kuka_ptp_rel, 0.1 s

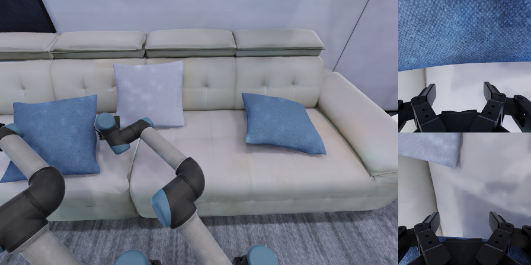R joints -136 -36 33 -135 -93 117, 626 519 118, 58 48 -66, -73 -6 -68, 73. L joints -128 -44 38 -113 -125 128, 546 946 140, 70 -3 -72, -72 -9 -69, 71. Camera -200 0 850, 73 -2 -69, -3 -100 0

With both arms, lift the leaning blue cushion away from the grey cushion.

R: PTP_REL {A1 -0.28, A2 -0.73, A3 1.31, A4 -0.57, A5 0.24, A6 -0.20}
R: GRIP(72.9)
L: PTP_REL {A1 0.21, A2 0.58, A3 -0.90, A4 -0.15, A5 0.04, A6 -0.09}
